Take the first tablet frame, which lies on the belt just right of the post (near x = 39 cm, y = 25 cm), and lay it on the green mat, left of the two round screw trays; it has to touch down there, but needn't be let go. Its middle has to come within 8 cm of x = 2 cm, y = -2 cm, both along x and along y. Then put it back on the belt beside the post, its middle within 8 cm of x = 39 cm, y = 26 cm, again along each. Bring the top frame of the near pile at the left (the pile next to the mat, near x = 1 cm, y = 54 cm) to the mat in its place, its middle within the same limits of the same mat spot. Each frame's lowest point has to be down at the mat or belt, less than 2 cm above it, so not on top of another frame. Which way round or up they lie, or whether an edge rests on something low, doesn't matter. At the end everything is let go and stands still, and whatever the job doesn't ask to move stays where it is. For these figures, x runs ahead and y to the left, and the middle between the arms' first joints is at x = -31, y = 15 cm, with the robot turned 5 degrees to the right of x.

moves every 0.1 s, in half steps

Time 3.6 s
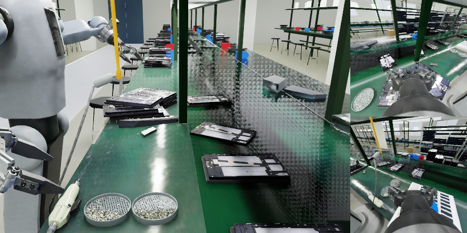C518 R462554347572557540549499413103e335529368 L454556631570560461453498412104e329526607

R491498511501496498495 L505502491497498501500
R483496522500494496495 L509506480497496501500
R466492548500486491483e463484521 L516512459495492502500e479484488
R456488567500480488485e452476528 L523516442492488502500e476482486
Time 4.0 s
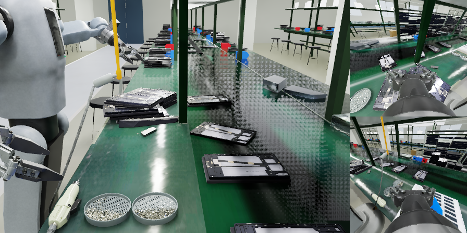C518 R457552354571553546555497417092e331529371 L457557627572559464459495409104e327526606

R435490587500474488469 L530528418490486506500
R422484606500470484476 L537530401486484504500
R427480617501470482464e439486555 L544526389486484504500e486512483
R432478625501468482475e442470550 L545524388485484506500e491500492
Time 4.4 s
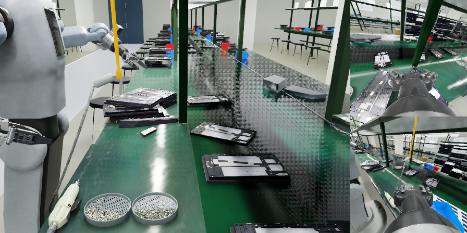C518 R443548375566544560571490430054e320527381 L465562609575558469472485405104e324528603

R453484629505472487471 L542526384489488508500
R475482630509478489482 L542520384491488509500
R505478638512482491481e481474514 L542516384494492510500e528444543
R527474639513486493489e490464497 L541514383496494511500
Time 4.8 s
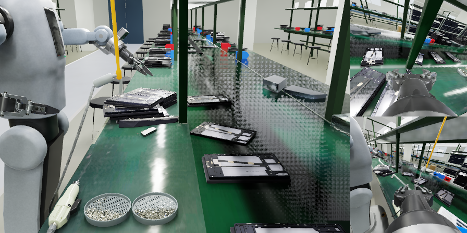C518 R440544397562535570578487438029e314525387 L473566591575560472482478404104e326522606

R536482644516486500488 L541510386498494512500
R546478647519488499493 L542504384498496512500e591462567
R550474647520490497490 L544502385498498512500e613444573
R550472647518490496493 L541510390498496512500
